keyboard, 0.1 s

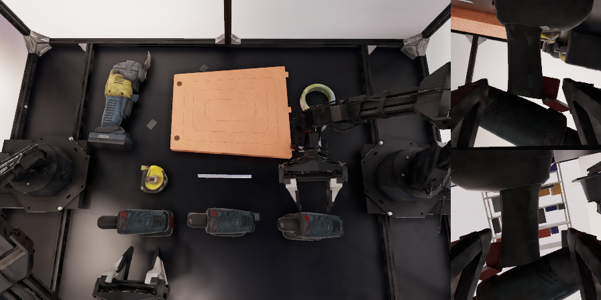R 202 729 63, 8 44 -89, 98 -21 -1, 60. L -193 716 -42, 9 45 89, -98 19 0, 60. Camera 819, -1 96 27, 100 1 0

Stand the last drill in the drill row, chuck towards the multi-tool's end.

R> a1 r1 w2
